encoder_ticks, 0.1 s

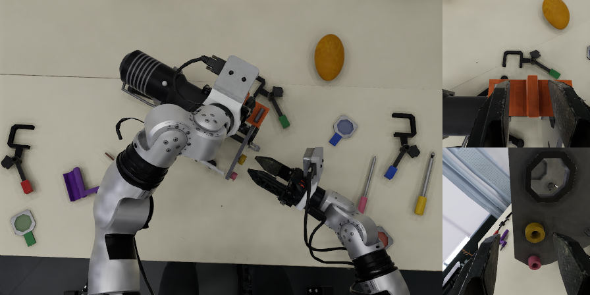R joints -20 -44 23 -1 81 23 35, 294 -50 118, 48 88 0, 63 -34 -69, 42. L joints -92 24 -28 27 -102 76 53, 394 -13 222, 63 -33 -70, -47 -88 -1, 31. Camera 144 13 840, 25 1 -97, 3 -100 0
1817,1553,2307,2040,2975,2305,2446,42,1002,2317,1728,2355,889,2917,2656,31

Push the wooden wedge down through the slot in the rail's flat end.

1822,1550,2301,2037,2985,2309,2445,42,1014,2354,1771,2318,786,2925,2747,32
